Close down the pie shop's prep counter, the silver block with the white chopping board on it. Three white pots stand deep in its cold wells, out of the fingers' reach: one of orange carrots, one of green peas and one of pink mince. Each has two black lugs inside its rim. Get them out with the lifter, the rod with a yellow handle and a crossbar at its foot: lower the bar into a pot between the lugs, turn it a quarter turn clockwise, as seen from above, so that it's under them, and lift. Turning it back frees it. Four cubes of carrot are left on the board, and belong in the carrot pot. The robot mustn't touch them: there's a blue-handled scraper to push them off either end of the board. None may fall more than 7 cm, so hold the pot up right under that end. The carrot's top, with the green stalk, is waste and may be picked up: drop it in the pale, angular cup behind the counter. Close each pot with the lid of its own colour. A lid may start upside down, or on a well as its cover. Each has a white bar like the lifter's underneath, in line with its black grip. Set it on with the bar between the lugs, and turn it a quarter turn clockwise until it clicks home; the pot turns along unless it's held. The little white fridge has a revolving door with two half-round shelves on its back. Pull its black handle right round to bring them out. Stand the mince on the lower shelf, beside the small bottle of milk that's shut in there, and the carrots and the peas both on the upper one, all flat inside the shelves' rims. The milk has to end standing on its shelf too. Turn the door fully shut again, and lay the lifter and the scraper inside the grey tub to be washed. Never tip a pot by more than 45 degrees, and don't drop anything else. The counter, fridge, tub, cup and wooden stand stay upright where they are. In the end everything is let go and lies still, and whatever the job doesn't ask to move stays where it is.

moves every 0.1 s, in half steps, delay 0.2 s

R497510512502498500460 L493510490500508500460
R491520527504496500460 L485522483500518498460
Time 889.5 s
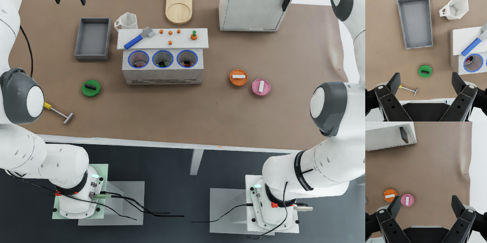C568 R623683433504599511599498484087e601640310 L406693434502600498599498490088e396641317

R481546559512492501460 L468546462500538498461
R473566586516488501465 L453566441502554496477
R460592610522484501481 L435588415504570494494
R453606627524482503489 L426600394504580492500
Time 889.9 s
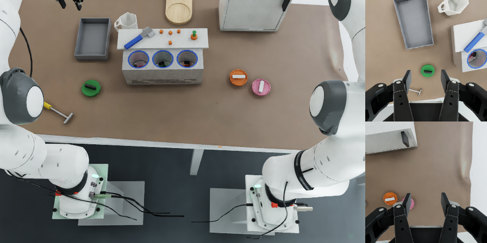C568 R622686438504599514599498485051e601641312 L404697433502600497598497479052e396640316

R453610629524480503500 L423608382505588490500
R455606625524480503500 L425610378505590488500
R466588600520484501500 L429612378507592488500
R472572578516488501500 L431612382507592488500
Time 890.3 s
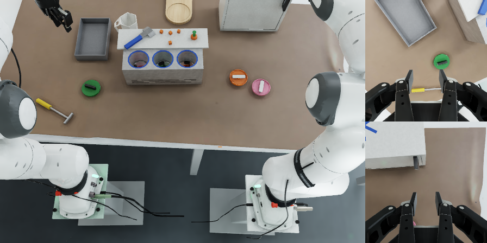C568 R617702457503596526600499493036e601643320 L392712422503600495580494441049e394639306

R481548547510492501500 L436610387509590489500
R487528527506494502500 L436606393510588491500
R491510513504496504500 L436604395512590491500
R492500506 L436606395512592491500
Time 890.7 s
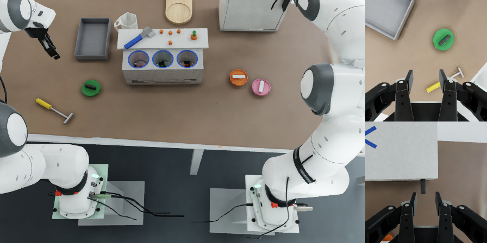C568 R614714468502595532600499497036e601647327 L382727408507599493549490414049e391639295

R492494504 L438606397511594489500
R492494504 L442606397511594489500
R494494504 L449602405511588489500
R494496502 L453598412513584489500
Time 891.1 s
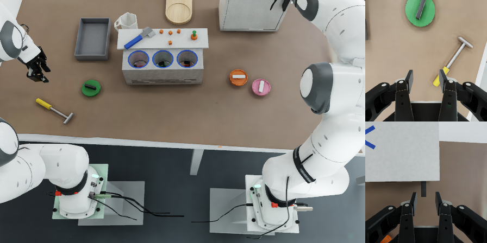C568 R613716469501595533600499498036e601647329 L367746391509599492499492400049e388641286

L468584434511568489500
L481572451510552491500
L497550474508534496500
L505536490506520498500
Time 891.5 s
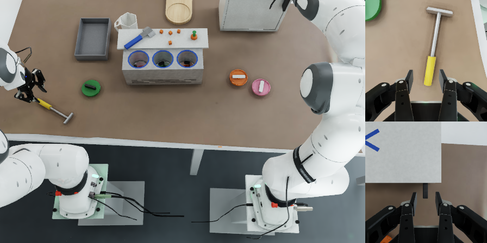C568 R612715470500594534600500499036e601647329 L358762378511599491460496408049e384642282

R502500496 L508520500506512500500
R502500496 L506512504504508500500
R502500496 L504508504502508500500
L502506504502506500500
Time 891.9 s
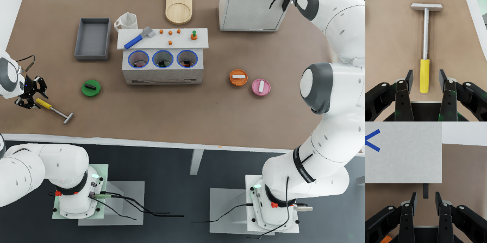C568 R612715470500594534600500499036e601647329 L357767375512599492452499412049e383642282

L502504504
L500504504
R500498496 L502504502
hold
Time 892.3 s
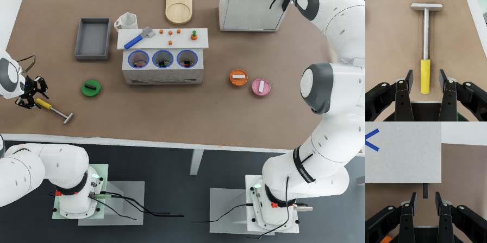C568 R612715470500594534600501499036e601647329 L358767375512599492451499413049e382642282

hold
hold
hold
hold
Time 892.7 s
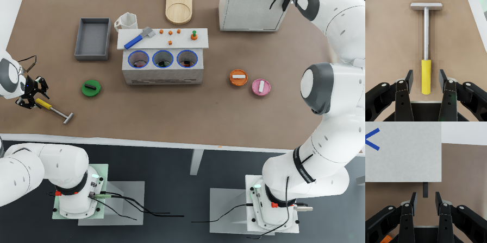C568 R612715470500594534600501499036e601647328 L358768375512599492450500414049e382642282

hold
R500504502 L500502500
R500506504 L500506500
R502516508 L500514500
R503524512 L498522498
R503532516 L498528498
R503536520 L496534500
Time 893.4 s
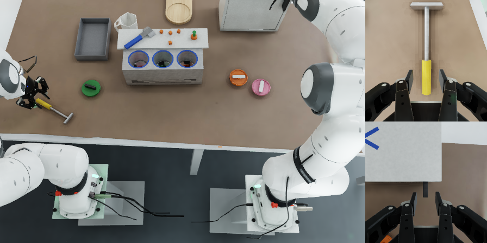C568 R612716469500594534600501499036e601647328 L358769375512599493450500414049e381642282

R503532522 L496530500
R503528522 L496526502
R503520520 L496520502
R503514518 L496514502
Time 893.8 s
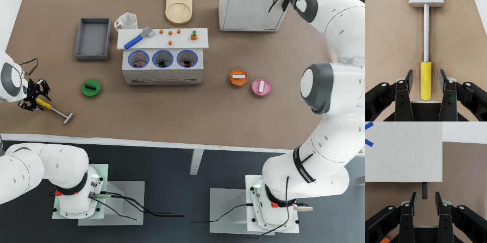C568 R613719470500594534600500499036e601647328 L358772375513599494450501414049e381642283

R501510516 L496510502
R501508516 L496508502
R501508516 L498506502
R501504514 L498504502
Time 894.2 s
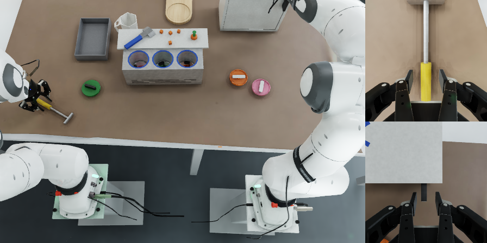C568 R613721470500594534600501499036e602648329 L358774375512599493449500414049e381642286

R501500512 L498504502
R500498508
R500496504500500500464 L500500504500500500460
R500498500500500500464 L500498504500500500460
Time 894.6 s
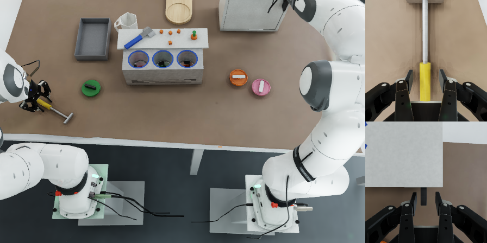C568 R613722472500594534600501499036e602649331 L358775375512599493449500414049e381642287

R500498498498500500464 L500496504500500500460
R500500496498500500480 L500496502500500500469
R508500496498500498489 L500496502500500498482
R508500496498500498489 L502498500500500498483
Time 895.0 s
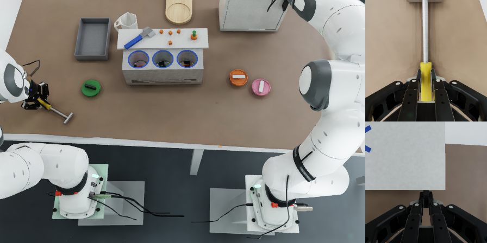C568 R612722473499594535600501499011e602649331 L357775375511599493449500414018e381641287

R508500496498500498489 L502498500500500498482
R508500496
R508500496
R508500496
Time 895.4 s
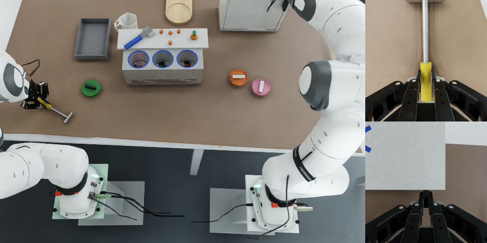C568 R612722473499594535600501499011e602649331 L357775376512599493449500414018e381641287

R508500496
R506504492500504498490 L500490498
R503506488500508498490 L500480498
R497514476498520498490 L510458507500496504490
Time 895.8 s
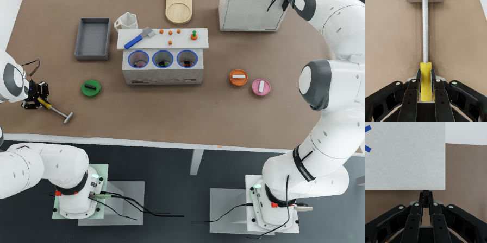C568 R612722473499594534600501499011e602649332 L358774375512599493449500414018e381641287

R492520466498532498490 L525438517501492510490
R483524451498548498490 L556420537503484522490
R474526437496558498490 L579408552506474532490
R464526426494566500490 L602404564508468542490
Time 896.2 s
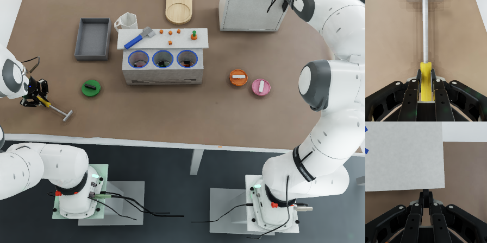C568 R612722472501594534600501495011e601649331 L358772376511599491449498414018e381641287

R456526424494570502490 L610402572509464550490
R446526425492574504490 L610406576511462551490
R436526427490576507490 L603410578513462553490
R430526436488576509490 L593414581515462553490
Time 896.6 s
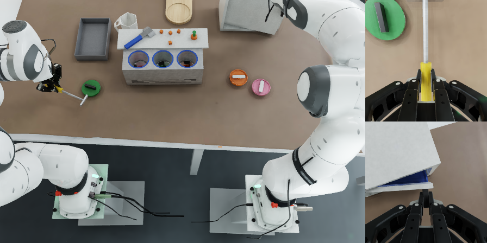C568 R609722464512595529592500462012e598646327 L376757388494600493464492407018e387641284

R427526444488574509490 L587420587515462555490
R425526454489572511490 L583426591517464553490
R422526462489570513490 L585430595519464551490
R422526472489568515490 L583442584516470541490
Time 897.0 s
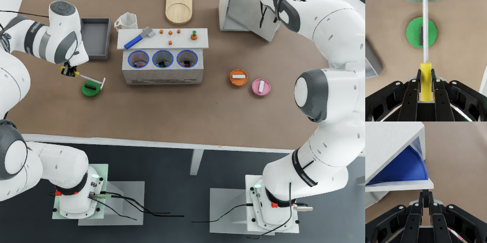C568 R601722456516597518572501430011e596645325 L395744399471596497483492402018e393640289

R421526478489568519490 L578452574516474533490
R419526486489568523490 L567458554511482515490
R419526492489568523490 L560458539510488501490
R418526499491566525490 L551450525509490485490
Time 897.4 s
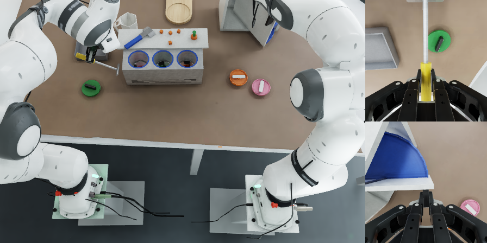C568 R592722451515599508545501411011e594646327 L412736408456590497497496400018e399639302

R418526505493566524490 L561444517510492469490
R419526513495566524490 L577444510510494457490
R419526519497566524490 L582444505509496451490
R419526527499566524490 L580454504509496453490
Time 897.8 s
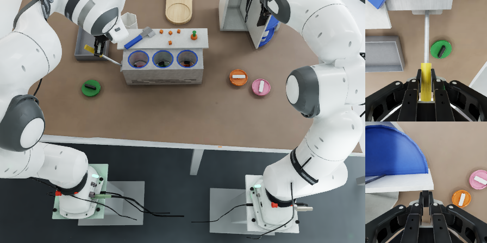C568 R583722450505600501514501401011e593648330 L421730412463593496500496400019e400639307

R422526532501566524490 L572464502510496457490
R426526538503566522490 L560476501508496463490
R428526544507568522490 L550484501508496469490
R431526552509570522490 L536488502507496478490
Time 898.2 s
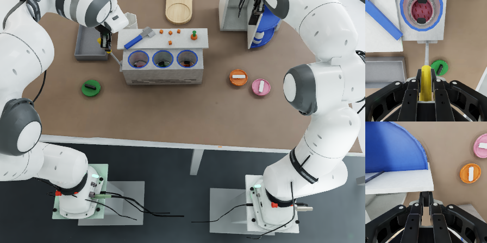C568 R574722452494600501483500402011e592650332 L433724412486599496500496400019e399639304

R433526558511570521490 L526490501507496484490
R441526563513570519490 L516490501507496488490
R448526565513570517490 L508490502508498494490
R457526562513564513490 L502492502508498496490
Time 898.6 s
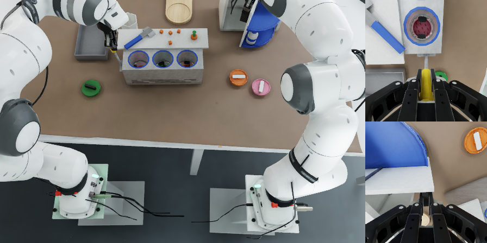C568 R565722457486599507452499412011e590651333 L439723412497600496500496400018e398639304

R467526560513558511490 L502492502508496496490
R475524553513550509490 L502492502508496496490
R481522549510546507490 L502492500508496496490
R486518539508536506490 L500492500508496498490
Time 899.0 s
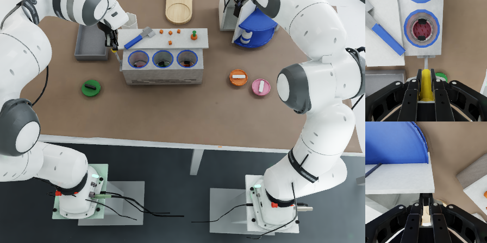C568 R559722464484597516429500430011e589652335 L439723413498600496500496400018e398639304

R490512533506528504490 L500494496506496498490
R493510524504518504490 L498496494
R497506518504514502490 L498498494
R497506516504510502490 L498500496
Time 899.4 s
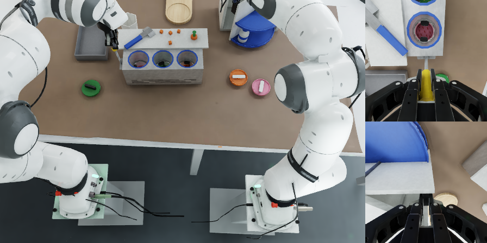C568 R557722468484596521420500441011e587652335 L439722413500600499500499400018e398639302

R497506516504510502490
R497506516504510502515
R497506516504510502515
R497506516504510502515
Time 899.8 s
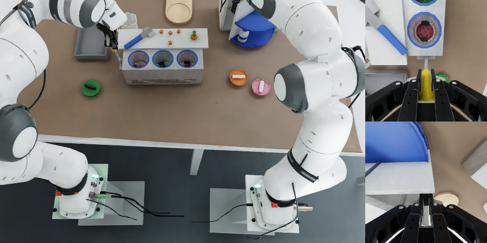C568 R557722468484596521419499441011e587652336 L439722413501600500501500400018e397639301

R493506514504508502507
R482504509504506502500
R486504507
R490502501
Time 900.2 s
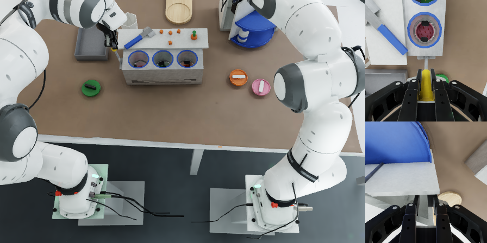C568 R559722470484596522417500444026e587653336 L439722413501600500502500400018e397639301

R494500496
R498498496
R502496496
R502498496
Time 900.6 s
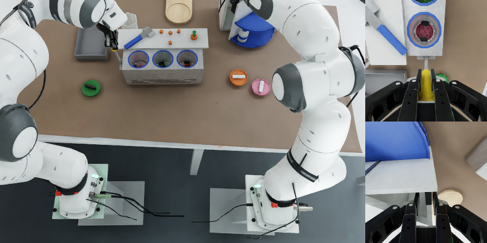C568 R557723471484596524416500445026e587653336 L439722413501600500502500400018e397639301

R502488492
R501480490 L498502504
R505458482 L498500504
R507436474 L498500504
R507416452 L498498504
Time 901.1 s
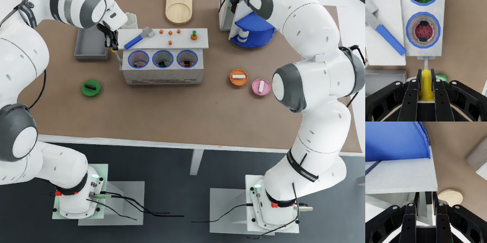C568 R557722471484596524416500445026e587653336 L439722412500600499502499400018e397639301

R506406434 L498498504
R506420430e505464440 L498498504
R506440434 L498498504
R505470448 L498498504
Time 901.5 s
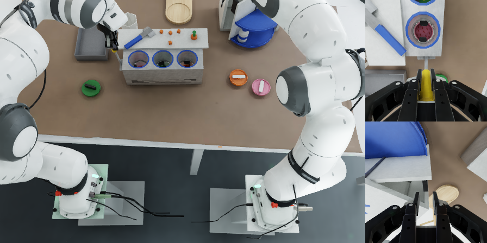C568 R557711467483595525416500445026e588650332 L439723412500600499502499400018e397639301

R502494462 L498498504
R504506472 L498498504
R507508478 L498498504
R507504480
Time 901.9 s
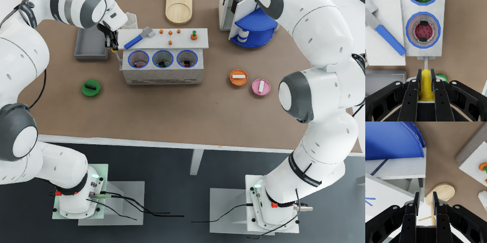C568 R557704463484595526416501445026e587647327 L439722412500600499502499400018e397639301

R505500480
R503498482
R503498484
R501498490
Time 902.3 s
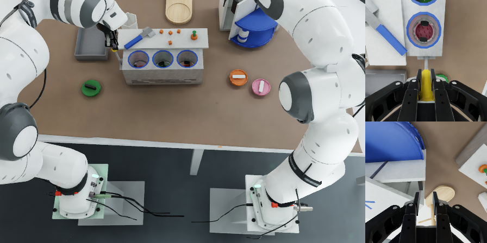C568 R557705462484596525416500446026e588647327 L439722413500600499502499400018e397639301

R500500494
hold
hold
hold
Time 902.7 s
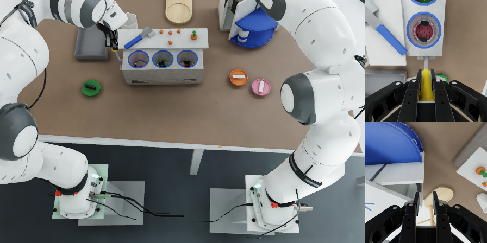C568 R558705460484596524416500445026e588646325 L439722413500600499502499400018e397639301

hold
hold
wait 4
R502506492500494504540 L494496498
R503514480500488506540 L488490499
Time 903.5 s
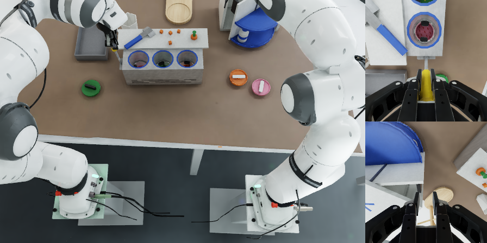C568 R558705460484596524416500445026e588646325 L439722413500600499502499400018e397639301

R505534450501472516540 L482468499500498500490
R508548423503460524540 L476448497500496500490
R512562395506450534536 L484434501498470500490
R515570373508446540523 L494430500496442500490
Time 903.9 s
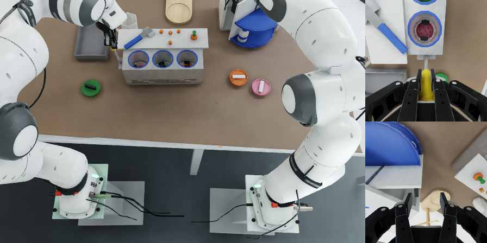C568 R558709457481596521421498439058e589645323 L438720413500600499503499400018e397639301

R514576357514440543510 L510448503492406502490
R514580349519438547500 L526468507490382503490
R515582345525440549500 L537488514486368505490
R517582347527442551500 L543498518484360503490
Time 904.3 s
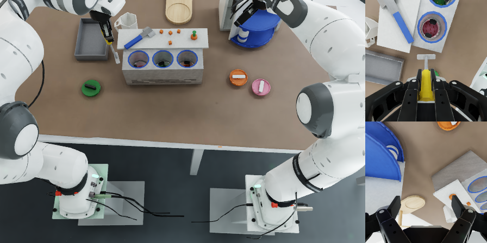C568 R559721440459590513445486418087e595641313 L437711414499600497535498406018e398639302

R516574355529446550500 L543500520482360505490
R509542401522466537500 L535500516486396501490
R507534411524468537500 L537496514486394501490
R499508448518480527500 L530494506488422499490
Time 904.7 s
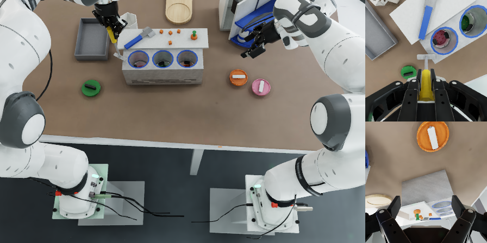C568 R562736417436577504477486404087e600639304 L441710416498600492588498452018e400640309

R501514444520480531500 L536490504488404503490
R505520440522478535500 L542490506486388507490
R505518446522480533500 L546490507485374511490
R506506468517490525500 L540492506486402507490
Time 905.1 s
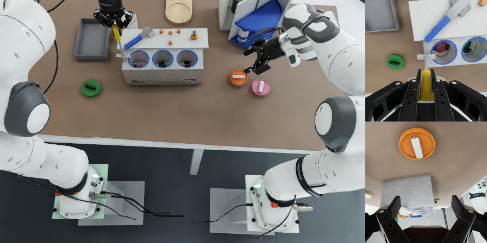C568 R563742405427569499493490401087e602638302 L444710418498599487600502500018e401640315

R505500484515494521500 L541494510484398507490
R500490500513498515500 L541494510483388511490
R501486510511502513500 L545492510481376515490
R501484516509504512500 L545492510481382515490
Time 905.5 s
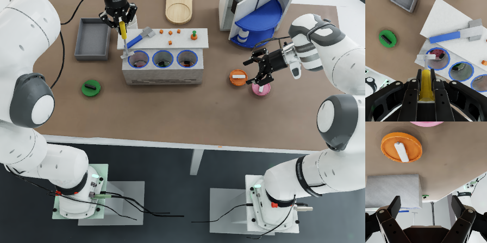C568 R564746397421561495503496400087e603638302 L448710420499598482583511555018e403642322

R501484518507504510500 L547492509483390515490
R503484518507504510500 L542498508485410513490
R503484518507506510500 L538504504486426509490
R505488516506504508500 L534508498488452503490
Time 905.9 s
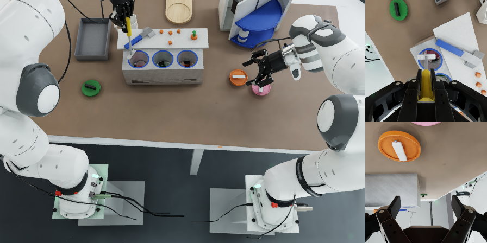C568 R563747396420560495504497400087e603638302 L451710422501597477540521589018e404644328

R505492512504502504500 L528510492492472498490
R502496506 L524504491494486496490
R498498504 L521498489496492494490
R498498504 L521494489496496494490
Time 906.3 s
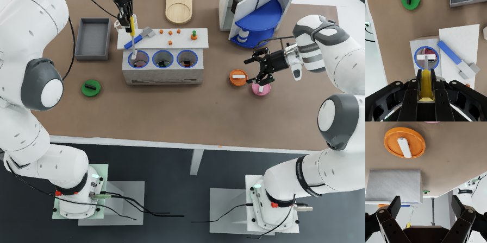C568 R564745398418557498502500400087e603638302 L454712423502596473510526596018e404646333

L521494489496498494490
L519494489496498494490
L519494489496498494490
L516494491498498494490
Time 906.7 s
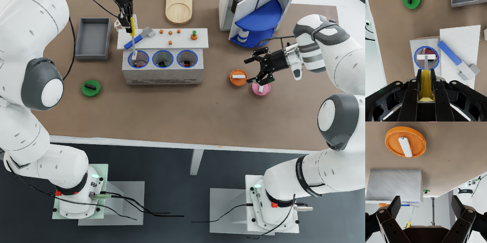C568 R564744398418557499502500400087e603638302 L454712423502596473508527596018e404646333

L510496495
R498504500 L504498498
R498504500
R498504500
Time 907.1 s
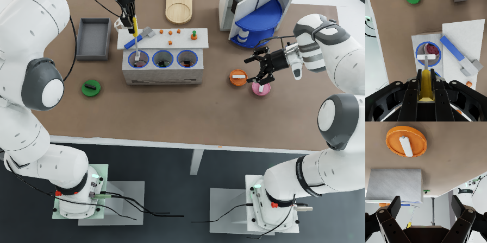C568 R564744399418557499502500400087e603638302 L456712422505596472508528596018e405646333

R498504500
hold
hold
hold
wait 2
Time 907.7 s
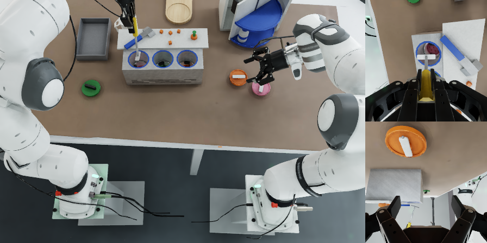C568 R564744398418557498502500400087e603638302 L457712422505596472508528596018e405646333

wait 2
L498504498
L498510500
L498526500
L498542500498500500490
L498558498
L498568496
L498570492
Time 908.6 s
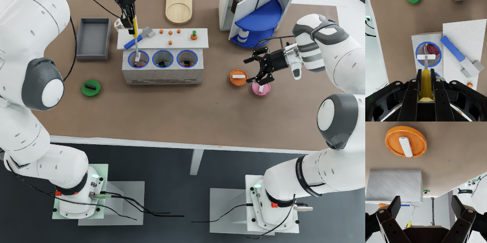C568 R564745399418557498502500400087e603638302 L456714422505596471507529596018e405646333

L497570488
L497566486
L497562486
L497554490
